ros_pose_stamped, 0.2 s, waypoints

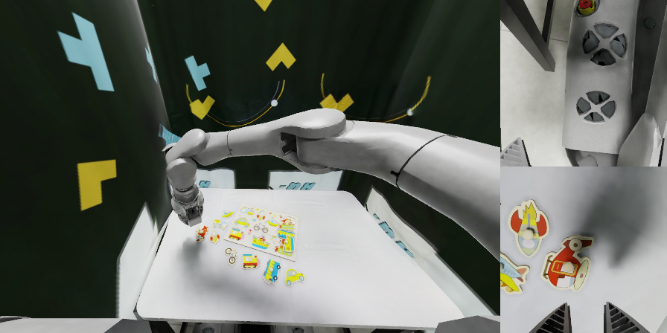R 314 252 89, 27 16 -95, -51 86 0, 29. L -117 216 -151, 24 -1 -97, 12 -99 4, 119. Base. Camera -118 24 598, 86 -1 -51, 0 -100 1
right_pose: {position: {x: 0.3139, y: 0.2519, z: 0.0893}, orientation: {x: -0.260, y: 0.953, z: 0.040, w: 0.151}}
right_gripper: {position: 0.0289}
left_pose: {position: {x: -0.1168, y: 0.2156, z: -0.1512}, orientation: {x: 0.991, y: 0.062, z: 0.121, w: 0.014}}
left_gripper: {position: 0.1187}
base: {forward: 0.0000, left: 0.0000, turn_left: 0.000}

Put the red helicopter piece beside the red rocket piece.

finished: true
